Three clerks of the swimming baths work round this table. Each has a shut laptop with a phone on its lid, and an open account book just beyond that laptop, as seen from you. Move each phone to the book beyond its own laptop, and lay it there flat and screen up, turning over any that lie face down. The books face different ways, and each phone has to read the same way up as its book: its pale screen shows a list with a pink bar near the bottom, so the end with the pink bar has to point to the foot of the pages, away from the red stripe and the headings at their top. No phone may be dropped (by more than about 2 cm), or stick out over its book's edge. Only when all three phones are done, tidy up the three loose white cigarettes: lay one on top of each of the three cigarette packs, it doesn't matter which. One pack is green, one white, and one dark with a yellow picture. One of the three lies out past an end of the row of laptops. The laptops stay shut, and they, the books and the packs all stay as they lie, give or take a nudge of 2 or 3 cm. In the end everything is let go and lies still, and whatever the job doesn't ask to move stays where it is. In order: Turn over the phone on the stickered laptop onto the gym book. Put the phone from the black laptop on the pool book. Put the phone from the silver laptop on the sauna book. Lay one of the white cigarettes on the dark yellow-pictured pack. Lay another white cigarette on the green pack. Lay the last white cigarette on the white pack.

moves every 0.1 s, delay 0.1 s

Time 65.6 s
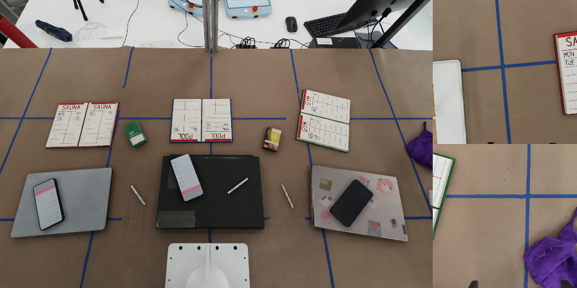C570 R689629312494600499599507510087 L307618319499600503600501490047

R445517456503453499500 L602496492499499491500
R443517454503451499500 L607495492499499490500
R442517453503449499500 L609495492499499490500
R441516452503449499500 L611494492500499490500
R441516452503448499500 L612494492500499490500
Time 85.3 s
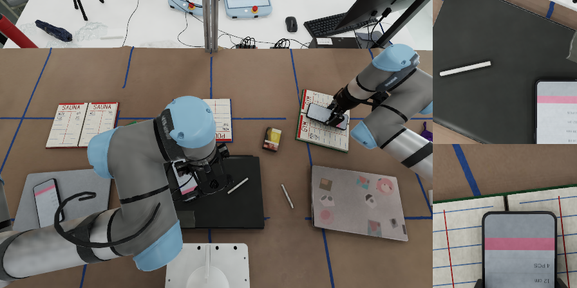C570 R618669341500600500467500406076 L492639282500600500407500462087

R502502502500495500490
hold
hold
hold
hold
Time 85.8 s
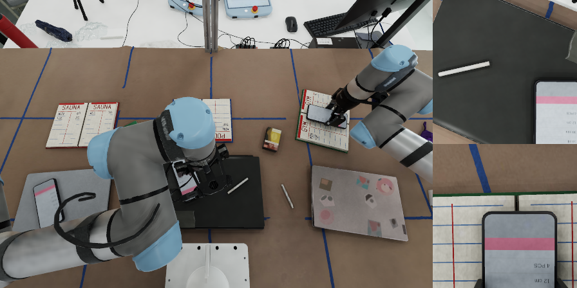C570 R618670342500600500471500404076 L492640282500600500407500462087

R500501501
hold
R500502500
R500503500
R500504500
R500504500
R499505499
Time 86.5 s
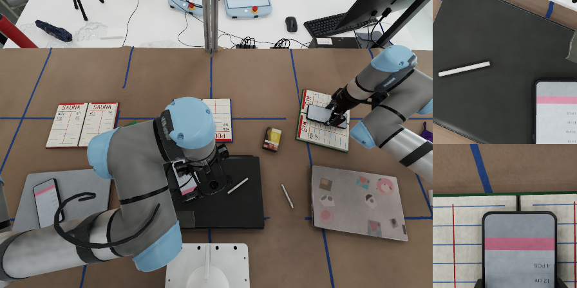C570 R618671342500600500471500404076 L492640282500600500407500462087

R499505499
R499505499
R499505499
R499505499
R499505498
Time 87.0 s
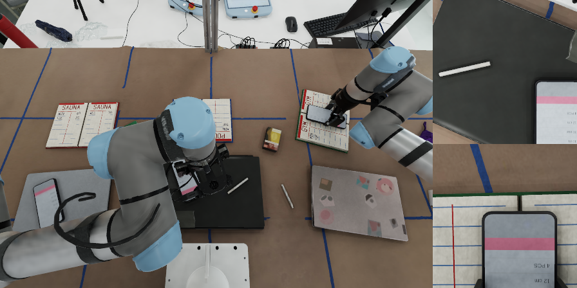C570 R619672342500600500471500404076 L492639282500600500407500462087

R499506498
R500500500
hold
R500499499
R500498499
hold
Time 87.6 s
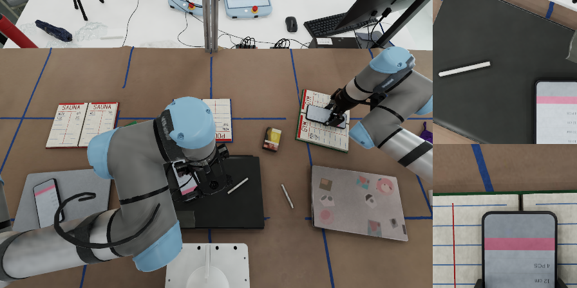C570 R618672342500600500471500404077 L492639282500600500407500462087

R500498500500500500514 L496504499
R500498500500500500511 L492508498
R499491500500500500511 L482514496
R499485500500500500511 L474519494
R497471498500500500509 L466525492
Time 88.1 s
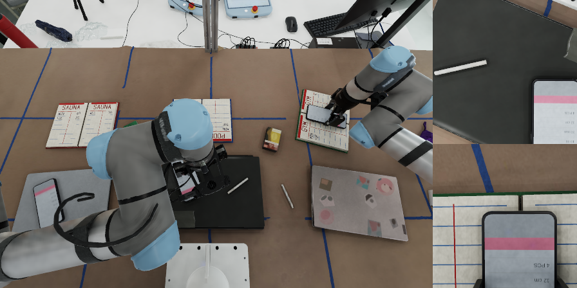C570 R618670343500600500471500404087 L489642282500600500408500462087

R496459496 L460530490
R488450489500505500500 L461536491
R481445483500510500500 L463542491
R475450479500518500500 L472543493
R472456476500524500500 L480542494
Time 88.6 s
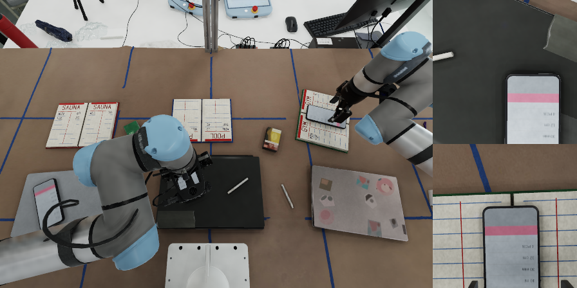C570 R615657340500600500467500406087 L478652279500600500407500462087

R477467480500523500500 L487535496
R482476484500520500500 L493527497
R488487489500514500500 L496518498
R493493493500508500500 L498511498
R497498495500504500500 L499506498
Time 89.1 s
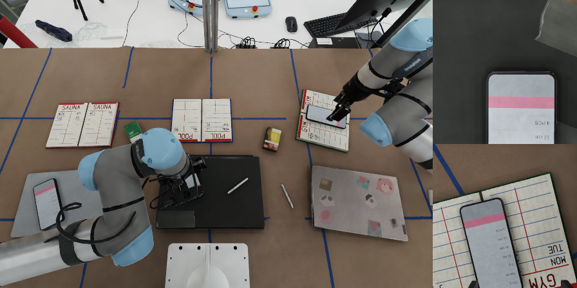C570 R609648336500600501448500414087 L475660279500600500407500462087

R499500497 L500503499
R500502497
R500502498
R500502498
R500502499
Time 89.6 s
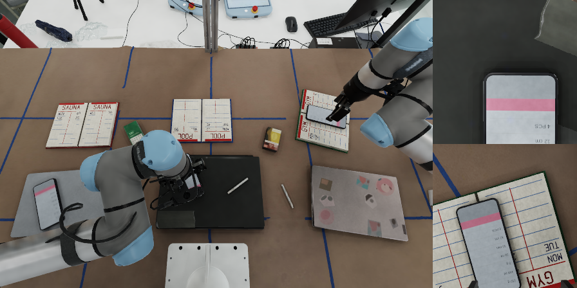C570 R608648335500600501447500415087 L475661278500600500407500462087

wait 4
L501500500
L501501500
hold
L501502500
L501503500
L501504500
L501504500
L501505500
L501505500
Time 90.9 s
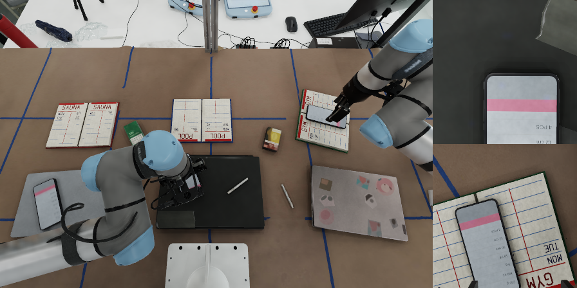C570 R609648335500600500447500415087 L475662279500600500407500462087

L500505500
L500505500
L500505500
L500505500
L500506500
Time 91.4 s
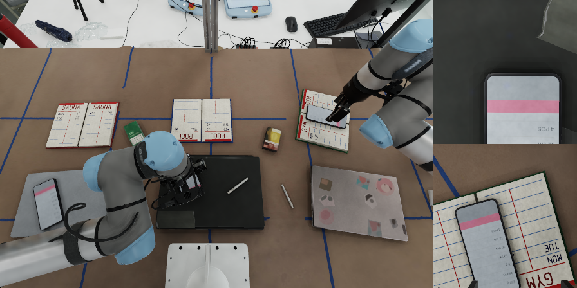C570 R608648335500600500447500415087 L475663279500600500407500462087

L500505500
L500504500
L500503500
hold
hold
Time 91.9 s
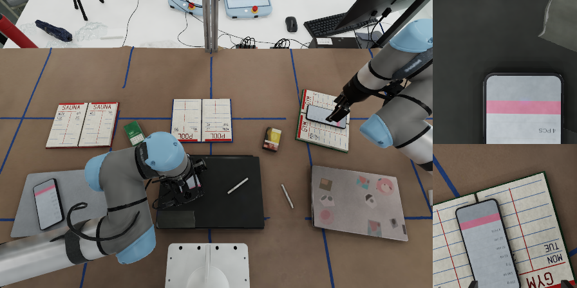C570 R608648335500600500447500415087 L475664279500600500407500462087

hold
hold
hold
L500499499500499500460
L500499499500499500460
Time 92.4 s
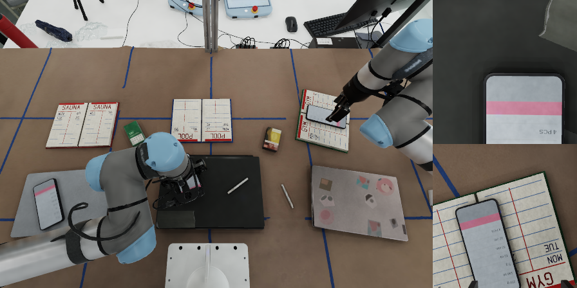C570 R608648335500600500447500415087 L475664279500600500407500462087

L500499499500499500460
hold
L500493501500500501460
L500487502500500500460
L502477512500493500460
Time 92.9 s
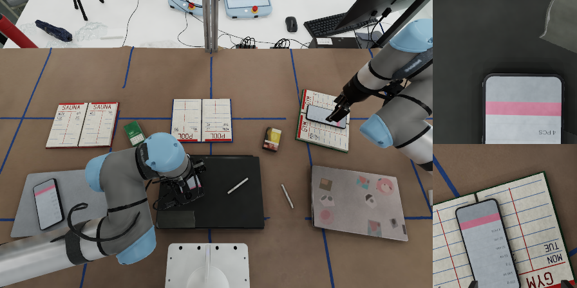C570 R608648335500600500447500415087 L475664278500600500408500461076

L504468521500485500490
L506468536500469500490
L508469547500455500490
L510476557500441500490
L511483563500431500490
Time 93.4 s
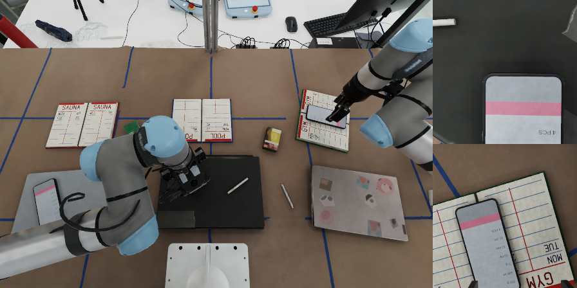C570 R608648335500600500447500415087 L477655287500600500422500438076

L511491567500425500490
L511496569500421500490
L512501570500420500490
L512505570500419500490
L512509570500419500490
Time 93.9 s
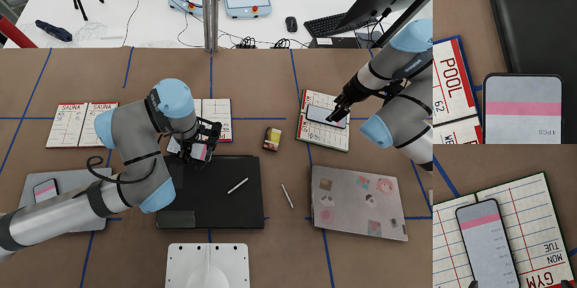C570 R608648335500600500447500415087 L480654307500600500490500400076

L512512569501419500490
L511516568501418500490
L511519567501418500490
L511525565500418500490
L510530563500418500490
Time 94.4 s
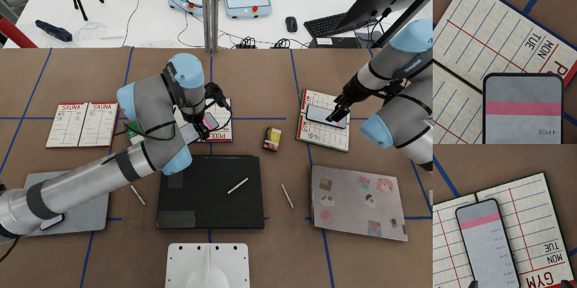C570 R608648335500600500447500415087 L483658324499600500562500422076

L508533553500426500490
L507535543500433500490
L504529530501449500490
L503524519501462500490
L501515512501476500490
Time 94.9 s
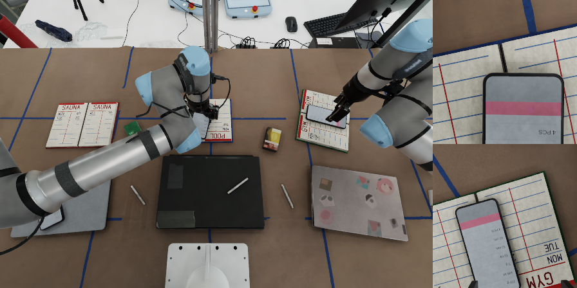C570 R608648335500600500447500415087 L486669339499600500599501488076

L501509507500486500490
L500504504500493500490
L501502503500497499490
L501500502
L501499502
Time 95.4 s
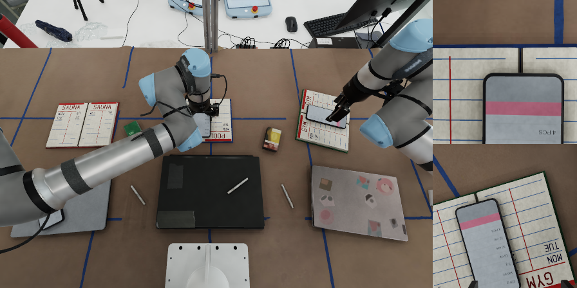C570 R608648335500600500447500415087 L486671341499600500600501500076

L500499502
L499499502
hold
hold
hold
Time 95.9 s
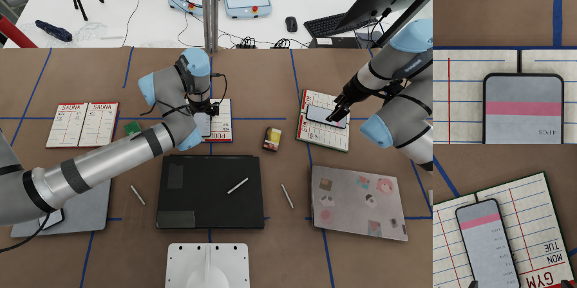C570 R608648335500600500447500415087 L486671341500600500600500500076

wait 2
L500501500
L500502500
L500503500
L500503501
L501503501
L502502501
L502502501
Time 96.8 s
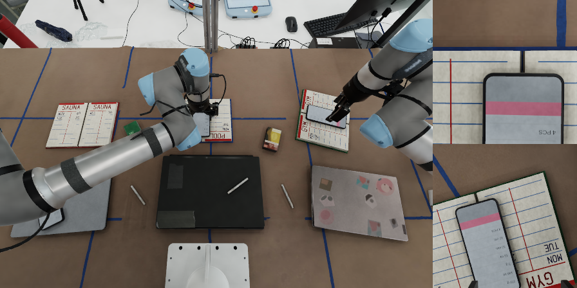C570 R608648335500600500447500415087 L486672342500600500600500500076

L502503501
L502503500
L500500500
hold
hold
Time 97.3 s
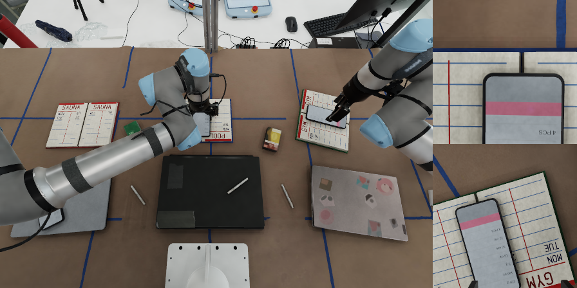C570 R608648335500600500447500415087 L486672342500600500600500500076

hold
hold
hold
hold
L500499500500500500514
L500499500500500500511
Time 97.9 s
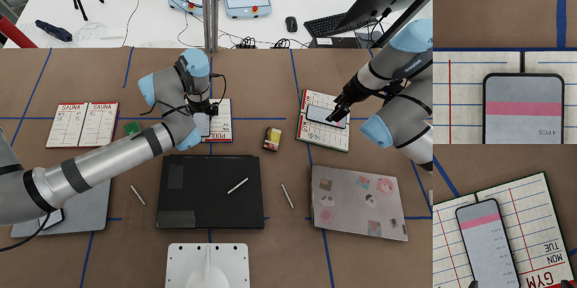C570 R608648335500600500447500415087 L486672342500600500600500500076

L496491497500500500511
L491483494500500500511
L473475483500500500508
L457469473
L439469461500499500500
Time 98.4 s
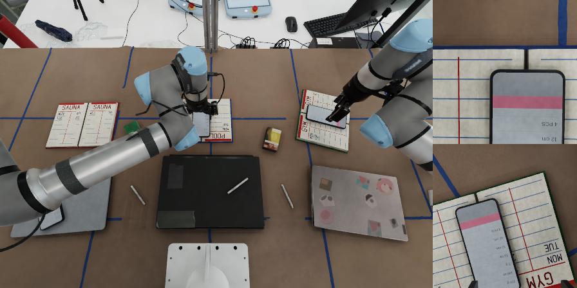C570 R608648335500600500447500415087 L483668340500600500600500500087

L425471452500498500500
L416475445500496500500
L410479441500494500500
L408483439500492500500
L407485438500490500500
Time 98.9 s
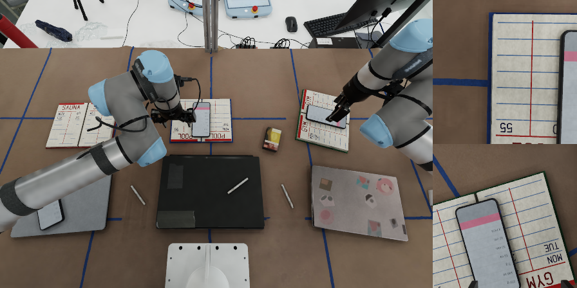C570 R608648335500600500447500415087 L459660325500600500600500504087

L406488438500489500500
L406491438500489500500
L406493437500489500500
L407495437500489500500
L407497437500489500500
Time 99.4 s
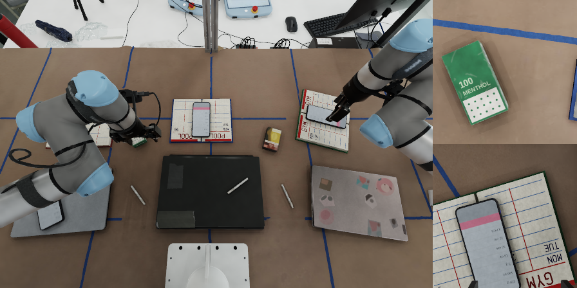C570 R608648335500600500447500415087 L430657307500600500599500515087

L407498437500489500500
L408500438500489500500
L408501438500489500500
L408502438500489500500
L407504438500489500500
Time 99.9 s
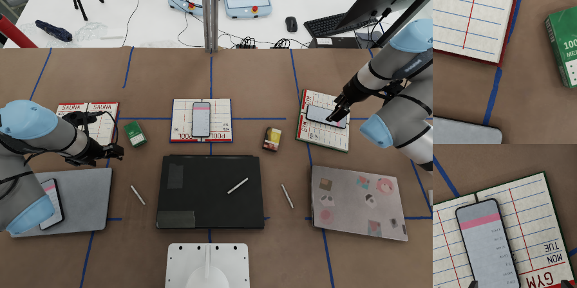C570 R608648335500600500447500415087 L402657288500600500596500526087

L407506438500489500500
L407508438500489500500
L408512438500489500500
L408515438500489500500
L417519445500490500500
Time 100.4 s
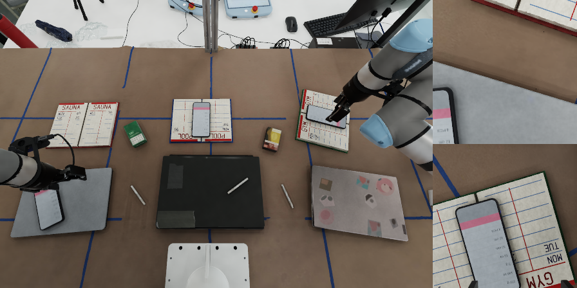C570 R608648335500600500447500415087 L374660270500600500593500537087

L425523451500490500500
L445523464500493500500
L461522475500494500500
L477516485500497500500
L487511491
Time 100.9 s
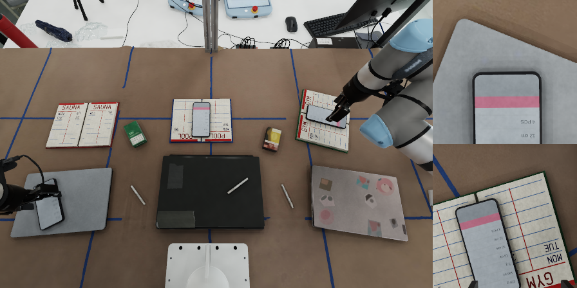C570 R608648335500600500447500415087 L356666258500600500589500545087

L493507495
L496504497
L498503499
L499502499
hold
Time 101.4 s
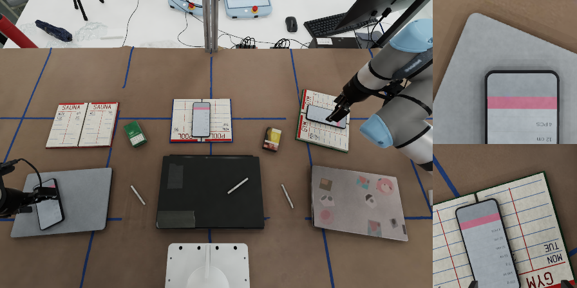C570 R608648335500600500447500415087 L354667257500600500589500545087

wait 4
L500500501
L500501501
hold
L501502501500499500500
L501503501
L501502501
L501503501
L501503501
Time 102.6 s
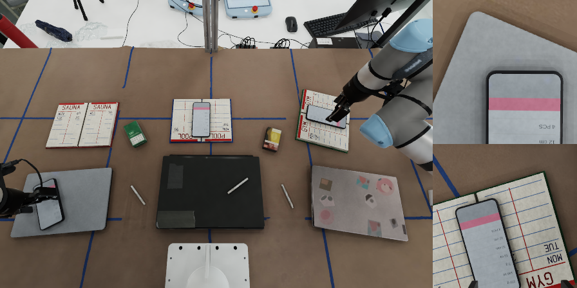C570 R608648335500600500447500415087 L354668257500600500589500546087

L501504501
L501504501
L501503500
L501503500
L501502500
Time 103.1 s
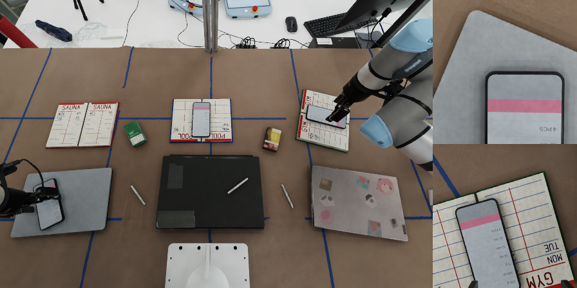C570 R608648335500600500447500415087 L354669257500600500589500546087

hold
hold
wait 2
L501500500500500500460
L500500500500500500460
L500500501500500500460
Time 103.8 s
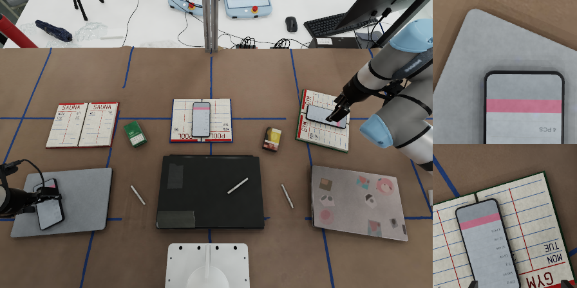C570 R608648335500600500447500415087 L354670257500600500589500546086

hold
L500493503500500500460
L500486505500500500460
L502477518500493500460
L503471530500485500490
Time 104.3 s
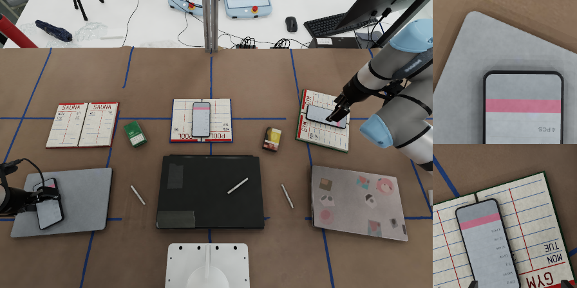C570 R608648335500600500447500415087 L355668259500600500589500546076

L504471546499469500490
L507473559500456500490
L508478569500442500490
L509482574500433500490
L508487577500426500490
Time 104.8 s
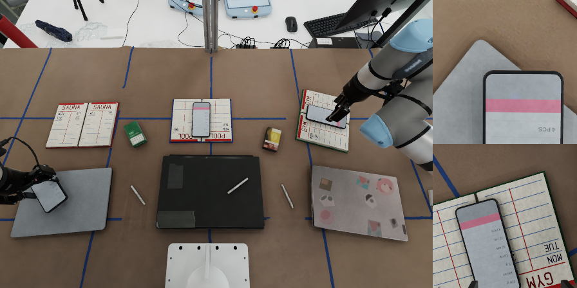C570 R608648335500600500447500415087 L356661272500600500568500573076

L508491579500423500490
L508495579500421500490
L508498580500421500490
L508501580500420500490
L509503580500420500490
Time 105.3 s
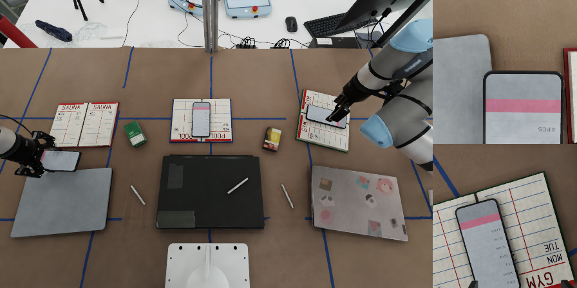C570 R608648335500600500447500415087 L359659298500600500488500599076

L509506579500420500490
L509508579500420500490
L508513578500420500490
L508517577500420500490
L507521568500427500490
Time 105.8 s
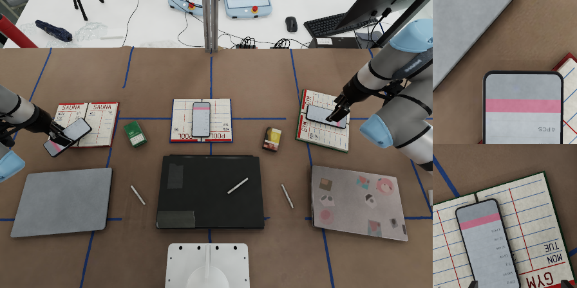C570 R608648335500600500447500415087 L362662321500600499418500557076

L506524559500434500490
L504522542500449500490
L503520528500462500490
L501514516500476500490
L501508509500486500490
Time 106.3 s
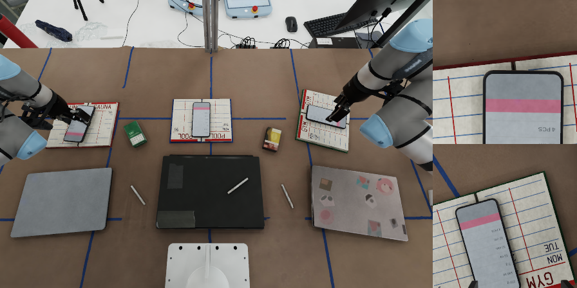C570 R608648335500600500447500415087 L363669335500600499400500503076

L500505504500493500490
L500502502
hold
hold
hold
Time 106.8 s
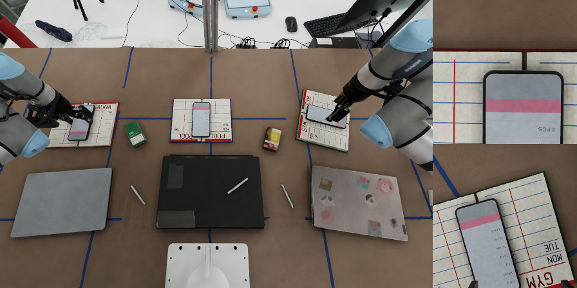C570 R608648335500600500447500415087 L363670336500600499400500497076

hold
L500501500
L500502500
L500502500
L500503500
L500503500
L500504500
L500504500
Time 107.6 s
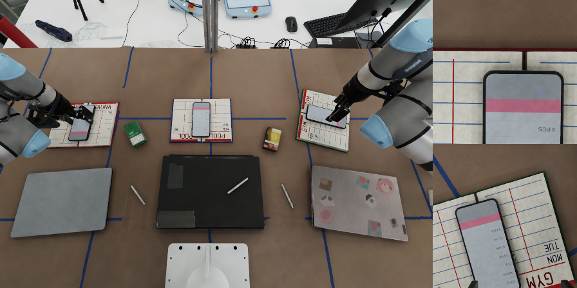C570 R608648335500600500447500415087 L363671337500600499400500497076

L500504499
L500500500
hold
hold
L500498499
L500497499
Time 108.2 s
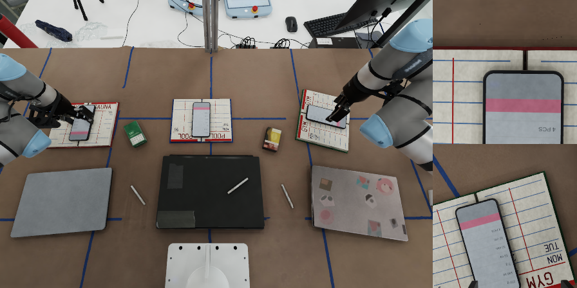C570 R608648335500600500447500415087 L364671337500600500400500497076

L500497499
L500498499
L499498499
hold
hold
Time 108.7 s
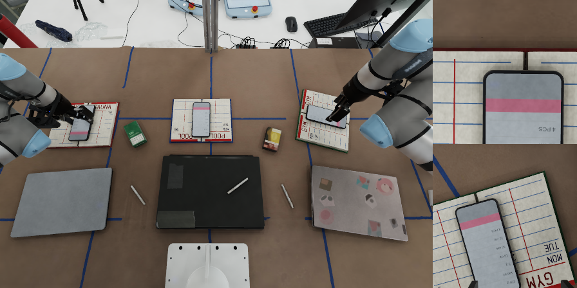C570 R608648335500600500447500415087 L364670336500600499400500497076

hold
hold
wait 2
R492501493500506500460 L500500501500500500514
R483501487500511500460 L500500500500500500511
R464502473500523500460 L501493500500500500511
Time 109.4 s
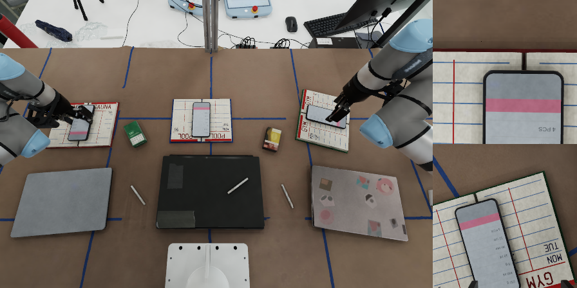C570 R608648334500600500445500416087 L363670336500600499400500497076

R448502462500533500490 L502487499500500500511
R432502450500542500460 L508474492500500500508
R421502441500549500467 L513464486
R414501436500554500479 L523460475500507500500
R411500433500556500479 L531460465500515500500
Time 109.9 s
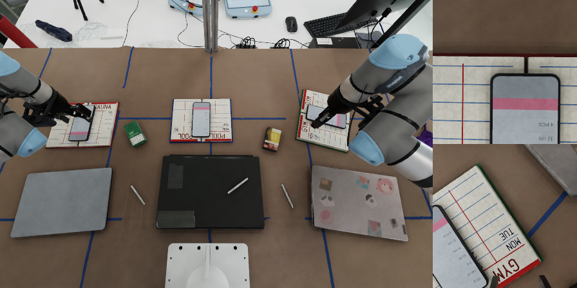C570 R590649321500600500417500444035 L366663334500600499400500498087

R408500431500558500491 L538465457500531500500
R407499431500558501500 L544471451500545500500
R406500430500558501500 L547477447500559500500
R406501430500558501500 L549481445500569500500
R406502430500558500500 L550485444500575500500
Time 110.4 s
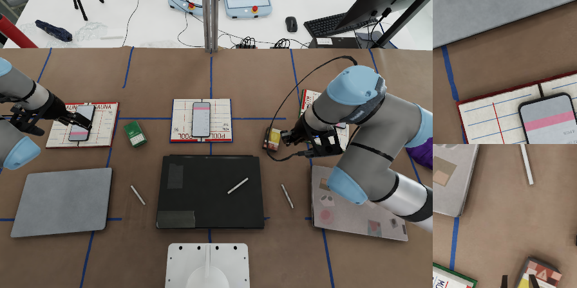C570 R562650301500600500400500501026 L378654321500600500407500538087

R406504430500558500500 L551487443500578500500
R407508431500558500500 L551488443500580500500
R407511431500559500500 L551489443500581500500
R417518438500554500500 L546489448500574500500
R427524445500549500500 L542489453500567500500
